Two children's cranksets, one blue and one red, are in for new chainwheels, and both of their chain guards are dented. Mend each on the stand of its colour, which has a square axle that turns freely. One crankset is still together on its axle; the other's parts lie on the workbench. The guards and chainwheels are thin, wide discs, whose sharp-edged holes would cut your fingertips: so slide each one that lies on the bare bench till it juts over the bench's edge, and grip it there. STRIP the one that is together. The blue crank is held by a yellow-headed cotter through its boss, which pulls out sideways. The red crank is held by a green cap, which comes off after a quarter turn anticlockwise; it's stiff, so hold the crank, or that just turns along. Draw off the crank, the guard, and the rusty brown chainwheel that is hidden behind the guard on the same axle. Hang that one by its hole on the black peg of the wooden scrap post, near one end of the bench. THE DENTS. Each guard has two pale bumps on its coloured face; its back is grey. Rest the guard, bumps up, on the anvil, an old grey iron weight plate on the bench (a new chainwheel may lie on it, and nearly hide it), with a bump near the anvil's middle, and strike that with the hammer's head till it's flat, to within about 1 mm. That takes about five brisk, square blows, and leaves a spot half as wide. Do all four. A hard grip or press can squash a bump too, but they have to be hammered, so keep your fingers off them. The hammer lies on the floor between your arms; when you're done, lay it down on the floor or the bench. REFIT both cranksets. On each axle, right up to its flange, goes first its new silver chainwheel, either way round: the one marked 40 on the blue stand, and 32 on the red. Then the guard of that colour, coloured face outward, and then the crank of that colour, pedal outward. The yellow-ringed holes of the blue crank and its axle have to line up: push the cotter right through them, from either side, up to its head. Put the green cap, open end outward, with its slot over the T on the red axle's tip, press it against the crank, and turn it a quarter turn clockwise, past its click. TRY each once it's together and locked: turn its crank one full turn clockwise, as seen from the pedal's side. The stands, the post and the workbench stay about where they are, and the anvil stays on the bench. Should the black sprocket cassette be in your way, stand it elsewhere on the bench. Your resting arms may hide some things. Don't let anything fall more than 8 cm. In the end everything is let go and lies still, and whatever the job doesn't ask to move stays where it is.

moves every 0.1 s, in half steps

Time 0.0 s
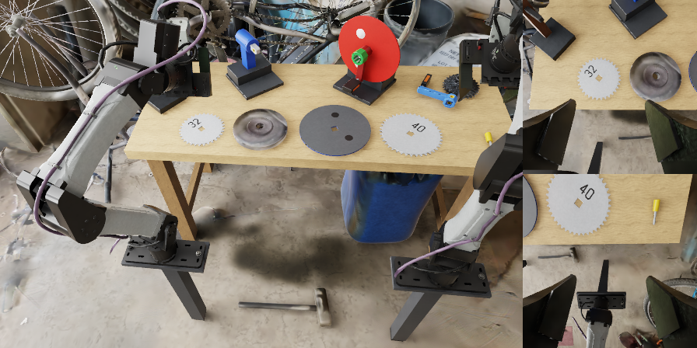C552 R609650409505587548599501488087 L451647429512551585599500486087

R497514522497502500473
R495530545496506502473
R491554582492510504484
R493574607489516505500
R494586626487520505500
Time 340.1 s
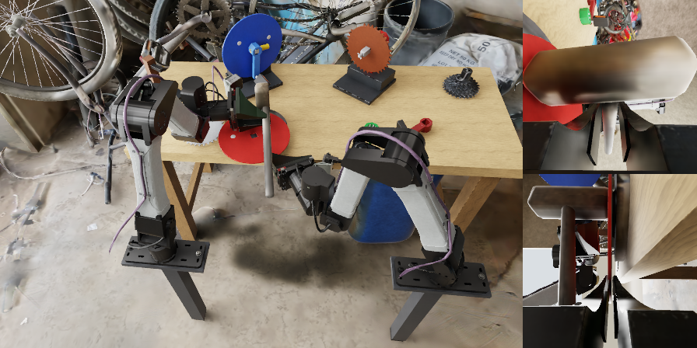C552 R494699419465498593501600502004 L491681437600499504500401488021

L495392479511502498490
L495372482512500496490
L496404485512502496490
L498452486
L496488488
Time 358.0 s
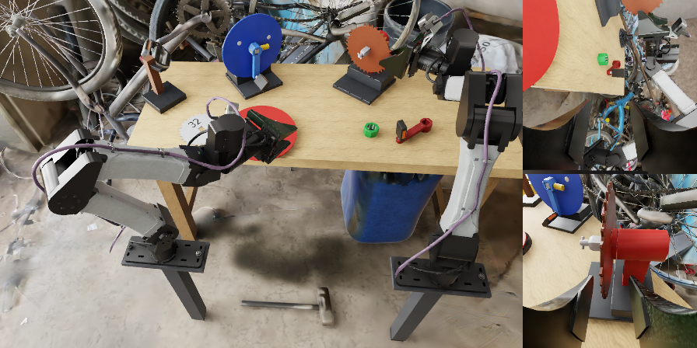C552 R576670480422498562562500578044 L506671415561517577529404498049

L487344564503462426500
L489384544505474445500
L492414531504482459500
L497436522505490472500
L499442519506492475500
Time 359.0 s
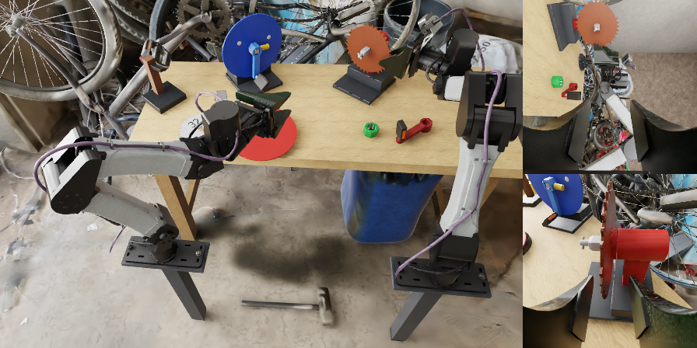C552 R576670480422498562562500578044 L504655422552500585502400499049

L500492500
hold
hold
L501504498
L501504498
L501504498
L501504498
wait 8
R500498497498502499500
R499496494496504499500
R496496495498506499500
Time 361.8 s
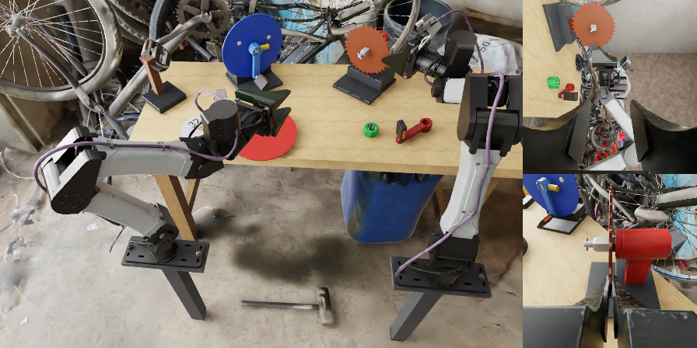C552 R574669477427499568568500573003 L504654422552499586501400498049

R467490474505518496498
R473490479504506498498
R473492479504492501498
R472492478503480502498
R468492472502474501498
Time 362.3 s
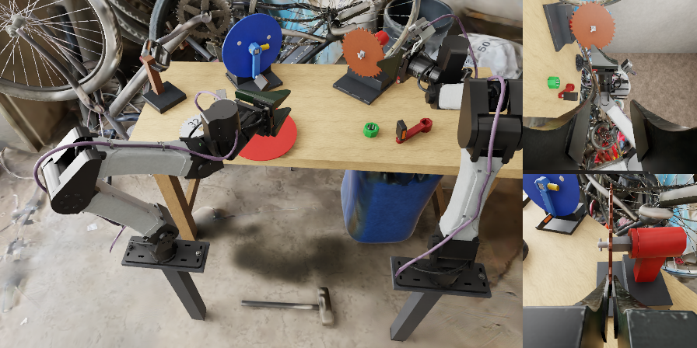C552 R570669474431501572572499569003 L504654422552499586501400498049

R468492472503474502498
R470492474503474502498
R470492474503476502498
R478490482503482502498
R482488485503484502498
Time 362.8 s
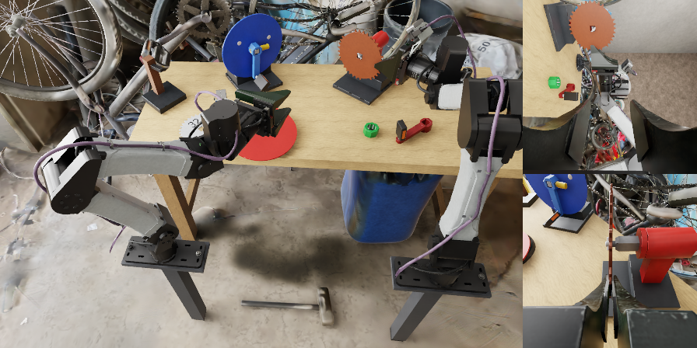C552 R568670472428501569569500572003 L504654422552499586501400498049

R483488486503484502498
R483488486504484501498
R483488486504484501498
R483488486504484501498
R483488486504486501498
R483490486504486501498
R490494493503492500498
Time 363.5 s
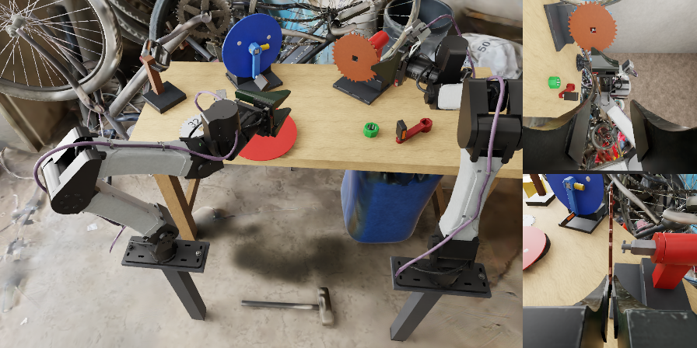C552 R565669469421500561561500579003 L504654422552499586501400498049

R507494510503506500498
R519496518503512500498
R519498518503514500498
R519498518503514500498
R517498517501512498498
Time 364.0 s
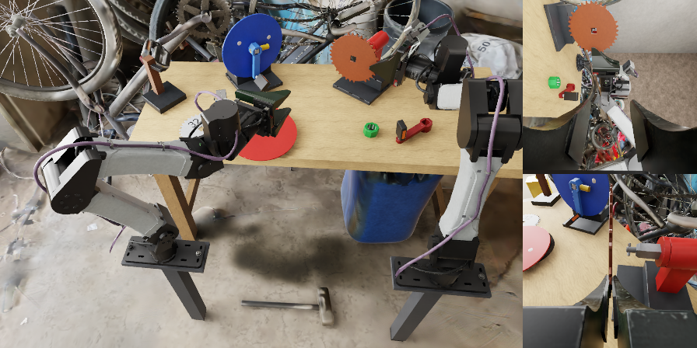C552 R564668468420499560560499580003 L504654422552499586501400498049

R514500515500510500498
R510500510500508500498
R507500507
R504500505
hold
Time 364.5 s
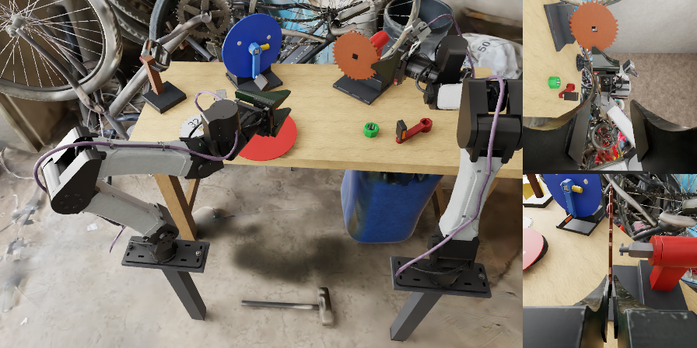C552 R565668470423499563563499577003 L504654422552499586501400498049

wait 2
R498504499
R500504500
R484502484497498505498 L494492515512506501500
R468498470494498508498 L488484531522512501500
R451484458484498526498 L482470553540524502500
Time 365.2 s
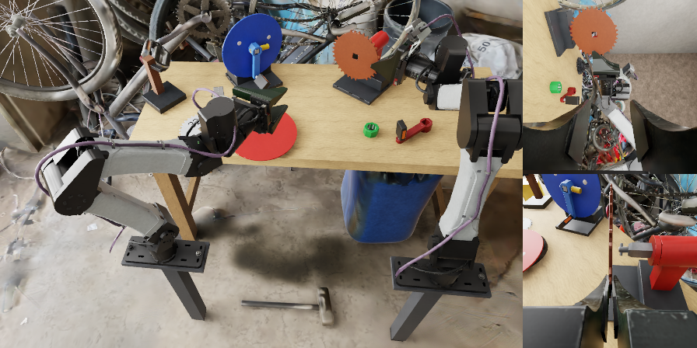C552 R565669469423499564564502577003 L501655426552497586502400496049

R437466448476496544498 L482456561555536502500
R425430447472494561498 L491440557569548502500
R425402450471494572498 L499426543577556503500
R429388452469496578498 L517412522578556501500
R431384451467496582498 L527396504578552497500
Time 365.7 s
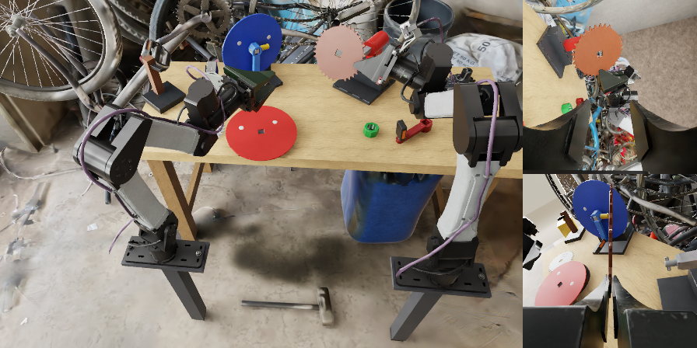C552 R551660463424486564555539574003 L496655445567481572503404472049

R433388450464496582498 L533400484565542495500
R434392451463496584498 L531420480551530497500
R441406451465496578498 L529438484537520497500
R447420453466496572498 L528448495528512498500
R457438453469496561498 L521462498521506498500
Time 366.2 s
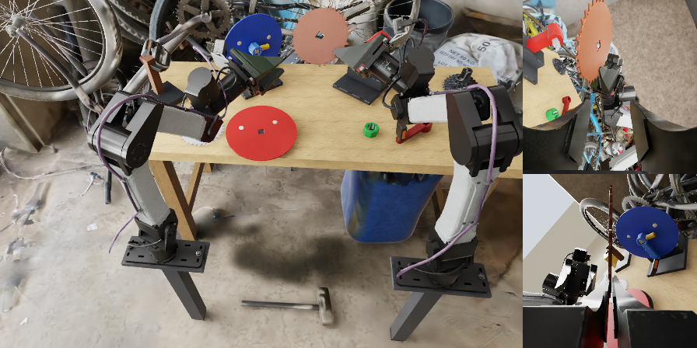C552 R537646456431470566528573562003 L501645445576467557496411455049

R462452453472496554498 L513472499518504498500
R465466453479496544498 L508478496516502499500
R466474451482496539498 L509478494516504499500
R479478461490498527498 L507476493516502499500
R495476469496500519498 L507476493516502499500
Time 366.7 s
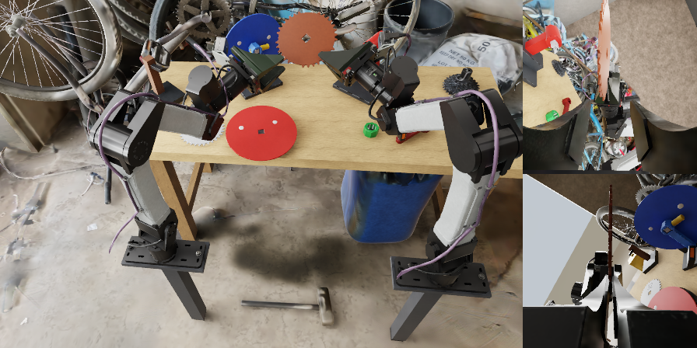C552 R528645451436468569511586550003 L502644445576466556496412453049

R506472477502502514498 L506480495513502499500
R511472478505502511498 L505486493508502499500
R507474476506500509498 L503494495
R506476477506500509498
R504478481505498506498
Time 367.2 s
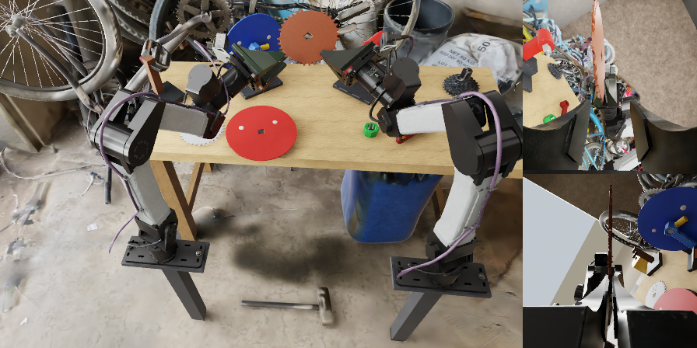C552 R529642450438465570509586550003 L502642444576463553495415448049

R502484487504498505498
R499494492 L500504503
R498502496
R497506500
R497506500
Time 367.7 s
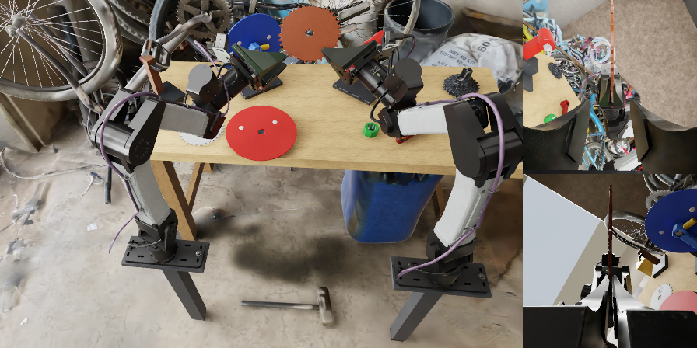C552 R530640448438463569506585552003 L502643445576463553495415448049

R499506502
R499506502
R499506502
R499506502
R499506502
R499504502
R499504502
R499504502
R499504502
R499504502
R499504502
R499504502
R499504502
R499504502
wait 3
L507504510496500502500
L517510522490498503500
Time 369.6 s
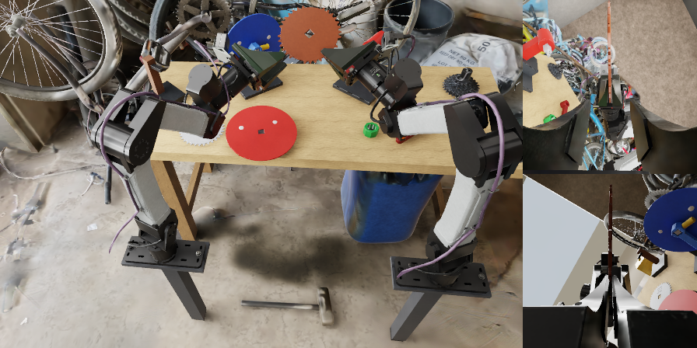C552 R529641448438463569506586551003 L503642445576463553495415448049

L522508525490498503500
L525512523489498505500
L523510523490498503500
L523506523493496503500
L521498519496498502500
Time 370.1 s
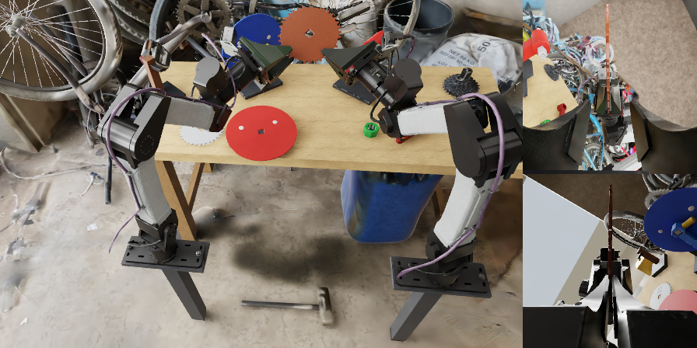C552 R529641448438463569506586551003 L507640447577463552493415448049

L518492513499498502500
L510498510
L506506509496496502500
L504514512495496504500
L502516511495496504500
L502516511495496504500
L502516511495496504500
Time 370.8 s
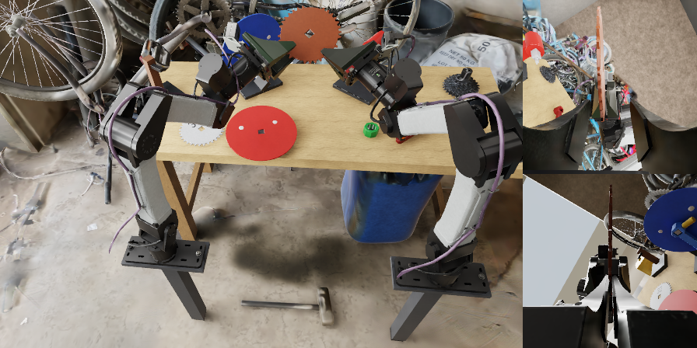C552 R529641448438463569506586551003 L509638448577461551492415447049

L502514511495496504500
L501510508495496504500
L501506506
hold
hold
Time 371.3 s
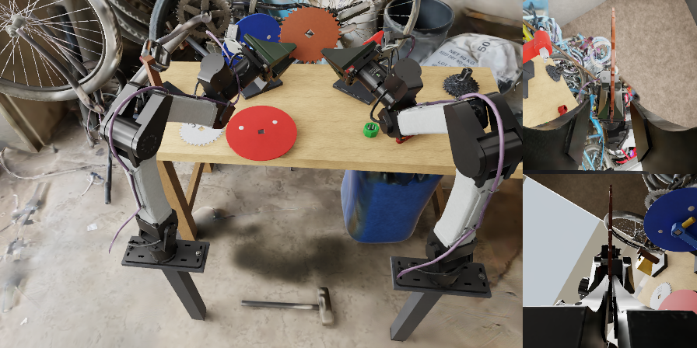C552 R529641448438463569506586551003 L509640449577465553495414450049

L500494497
L500494497
L500494497
L500494497
L500494497
L500494497
L500494497
L497496498
L498496499
L498496499
L498496499
L498496499
L498496499
L498496499
L498496499501500498460
L498496499501500498460
L498496499501500498466
